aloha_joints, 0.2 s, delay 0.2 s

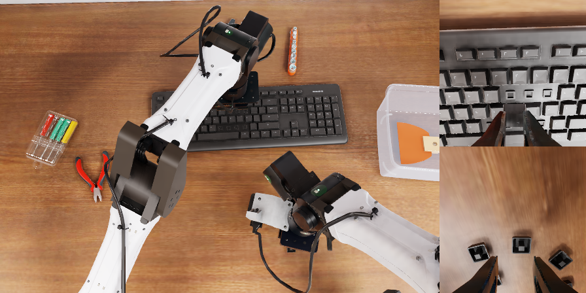R joints 35 83 41 -45 0 -41, 185 -121 41, 4 3 -100, 97 -26 3, 27. L joints -32 146 137 -75 -2 -31, 446 -12 60, 8 -3 -100, -1 -100 3, 14. Camera 27 35 897, 36 -2 -93, -3 -100 1
[-0.555, 2.544, 2.395, -1.313, -0.029, -0.534, 0.15, 0.608, 1.449, 0.720, -0.793, 0.005, -0.713, 0.29]

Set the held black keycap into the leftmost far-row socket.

[-0.551, 2.573, 2.381, -1.297, -0.042, -0.556, 0.12, 0.598, 1.494, 0.732, -0.773, 0.007, -0.714, 0.28]
